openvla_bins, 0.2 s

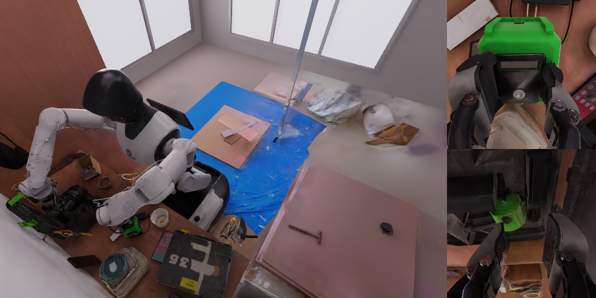R -908 320 1198, -12 65 75, -48 62 -62, 37. L -510 390 1169, -9 45 89, 93 -29 24, 38. Camera 1278, 0 -65 -76

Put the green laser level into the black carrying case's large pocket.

128 128 128 128 128 128 78 127 127 127 128 128 128 0
